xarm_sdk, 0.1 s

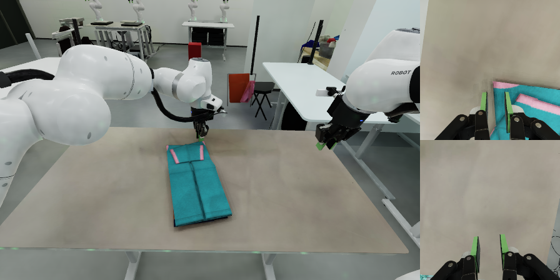R 418 -385 185, 17 4 -98, 16 -99 -1, 34. L 650 33 33, 0 0 -100, -91 -42 0, 23. Camera -76 6 578, 79 -3 -61, -1 -100 3
right.set_servo_cartesian([417.9, -385.0, 184.6, -179.4, -10.3, 8.9])
right.set_gripper_position(353)
left.set_servo_cartesian([650.1, 32.9, 32.6, 179.9, 0.0, -65.1])
left.set_gripper_position(236)

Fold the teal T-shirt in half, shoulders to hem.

right.set_servo_cartesian([417.9, -385.0, 184.5, -179.4, -10.3, 8.9])
right.set_gripper_position(358)
left.set_servo_cartesian([650.3, 33.7, 28.2, 180.2, 0.0, -64.9])
left.set_gripper_position(243)
